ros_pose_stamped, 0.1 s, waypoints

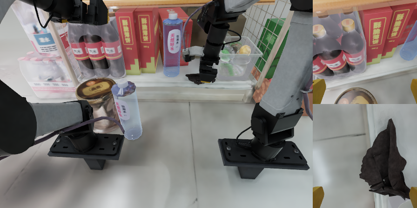R 316 -133 69, 17 8 -98, 98 -12 16, 93. L 235 246 295, 85 -18 -50, -21 -98 0, 93. Camera -264 5 410, 74 8 -67, 8 -100 -4
right_pose: {position: {x: 0.3163, y: -0.1326, z: 0.0693}, orientation: {x: 0.743, y: 0.663, z: 0.091, w: 0.027}}
right_gripper: {position: 0.0931}
left_pose: {position: {x: 0.2352, y: 0.2459, z: 0.2953}, orientation: {x: 0.861, y: -0.091, z: 0.497, w: 0.050}}
left_gripper: {position: 0.0930}

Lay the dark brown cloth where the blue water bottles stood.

right_pose: {position: {x: 0.3343, y: -0.1372, z: 0.0621}, orientation: {x: 0.704, y: 0.705, z: 0.081, w: 0.037}}
right_gripper: {position: 0.0940}
left_pose: {position: {x: 0.2348, y: 0.2455, z: 0.2951}, orientation: {x: 0.861, y: -0.090, z: 0.498, w: 0.052}}
left_gripper: {position: 0.0938}
